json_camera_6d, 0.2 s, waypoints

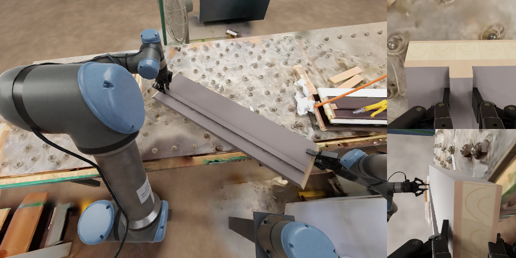R 520 112 723, -79 -39 48, 21 56 80, 34. L -157 -219 892, 4 46 89, 58 -73 35, 27. Camera 766, -4 -46 -89
{"right": {"position": [0.520, 0.112, 0.723], "rotation": [0.576, -0.736, 0.356, 0.212, 0.555, 0.804], "gripper": 0.034}, "left": {"position": [-0.157, -0.219, 0.892], "rotation": [-0.810, -0.506, 0.296, 0.585, -0.730, 0.355], "gripper": 0.027}}

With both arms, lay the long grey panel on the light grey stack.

{"right": {"position": [0.520, 0.112, 0.723], "rotation": [0.576, -0.736, 0.356, 0.212, 0.555, 0.805], "gripper": 0.000}, "left": {"position": [-0.156, -0.220, 0.890], "rotation": [-0.810, -0.507, 0.295, 0.585, -0.732, 0.349], "gripper": 0.000}}
